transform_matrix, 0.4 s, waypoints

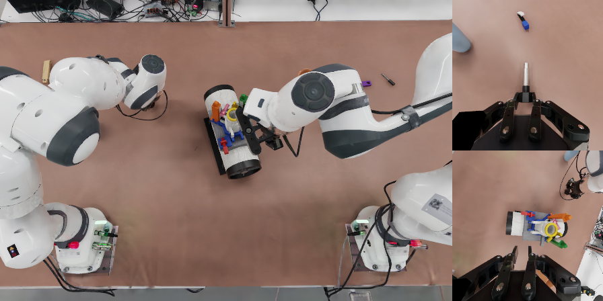R 247 -90 312, 24 12 -96, 88 39 27, 26. L 508 336 34, 16 31 -94, 87 -50 -1, 32. Camera -87 14 1038, 35 0 -94, -1 -100 0
right matrix: -0.412 0.879 0.242 0.247 0.911 0.393 0.124 -0.090 0.014 0.271 -0.962 0.312; gripper: 0.026
left matrix: 0.473 0.866 0.164 0.508 0.810 -0.500 0.306 0.336 0.347 -0.011 -0.938 0.034; gripper: 0.032

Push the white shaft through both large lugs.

right matrix: -0.175 0.936 0.307 0.179 0.985 0.167 0.052 -0.075 -0.003 0.311 -0.950 0.290; gripper: 0.025
left matrix: 0.649 0.758 0.073 0.486 0.730 -0.646 0.223 0.352 0.217 -0.091 -0.972 0.105; gripper: 0.000
